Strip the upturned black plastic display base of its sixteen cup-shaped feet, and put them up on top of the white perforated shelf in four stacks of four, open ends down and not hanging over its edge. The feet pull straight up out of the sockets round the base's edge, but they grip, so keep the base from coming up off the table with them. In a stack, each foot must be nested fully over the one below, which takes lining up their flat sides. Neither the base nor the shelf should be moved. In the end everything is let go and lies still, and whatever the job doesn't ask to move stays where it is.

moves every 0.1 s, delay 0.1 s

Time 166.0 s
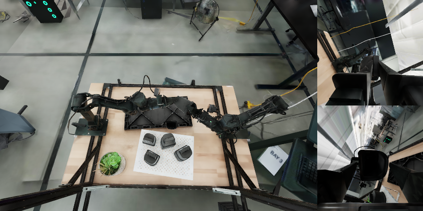C564 R537655321420494560519592534079 L526649331597476510481408466011

R515502491 L494500504
R514513497499499493500 L489501497507502506490
R512522507498498486500 L483501489515504512490
R510534516495496478500 L478505480523507518490
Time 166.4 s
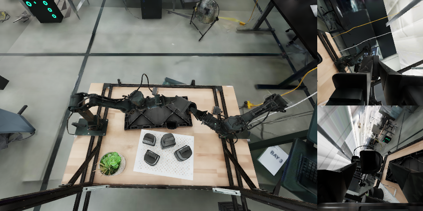C564 R543657319420499560524591534079 L522649331598480507484409461011

R510538519493495474500 L475506475526508520490
R511544524490496469500 L471507469529510522490
R512546526488497466500 L469507466531512523490
R514548528486497463500 L467507462532514523490
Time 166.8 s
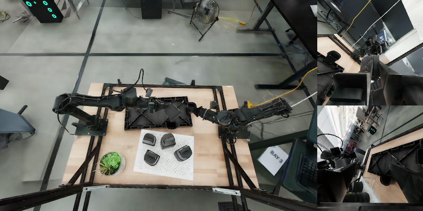C564 R548676329426543552560577522079 L510650319599512489500432426011

R515549528484498461500 L467508460532515523490
R516548528483498461500 L468507458532516522490
R516546528482498462500 L469508458531516522490
R516543526482498465500 L473507456527517519490
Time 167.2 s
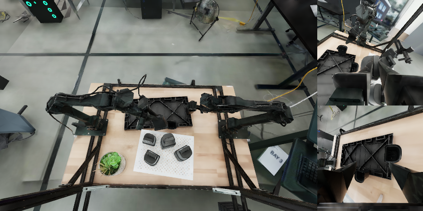C564 R555692339455582536589545509079 L498652303588543480495466406011

R516539525483498467500 L477508455524517518490
R513532520485498473500 L484507460520515515490
R511526517487498477500 L488505466516513511490
R506514508493499488500 L494503482509507506490
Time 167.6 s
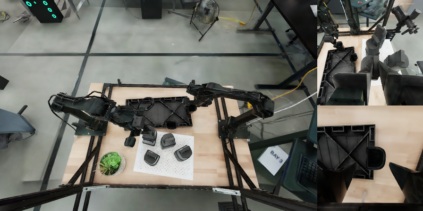C564 R561706348493599513600506505079 L489655286571567479476495403011

R502504502498499496500 L498501494503502502490
hold
hold
hold
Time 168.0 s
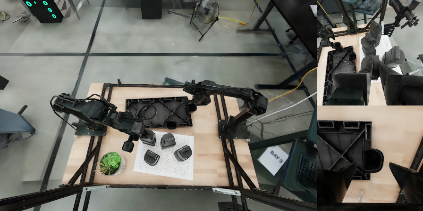C564 R562709349500600508600499506079 L488655283568570480472499404011

hold
R500505500 L500502501
R500510500 L501504501
R501516500 L501512501
R500519500 L501518500
R500518500 L501524500
